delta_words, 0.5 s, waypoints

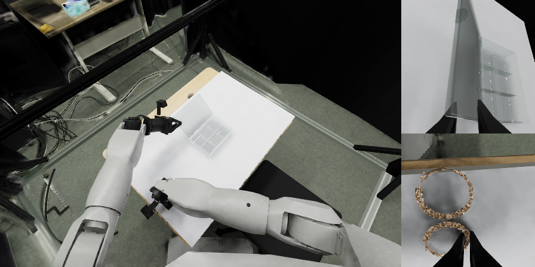R -141 852 173, -11 99 11, -71 -15 69, 6. L -101 760 474, 74 53 41, 67 -52 -54, 21. Base. Camera 865, 0 87 48, 100 0 0

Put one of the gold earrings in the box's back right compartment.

R left 3 up 5 near 5 tipaway 0 close 6 L right 1 near 1 tipaway 0 open 1 B500500500
